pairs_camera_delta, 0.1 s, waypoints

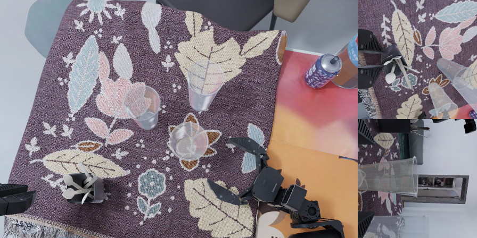R 81 93 841, -88 -46 13, 48 -85 21, 108. L -308 152 680, 47 3 88, 83 30 -46, 22. Camera 923, 0 -25 -97

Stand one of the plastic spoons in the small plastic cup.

R: position x=+0 y=+0 z=+0 rotation rx=+0.0 ry=+0.2 rz=-0.1 grip=-1 | L: position x=+8 y=-8 z=+4 rotation rx=-3.8 ry=-3.2 rz=-3.1 grip=-1
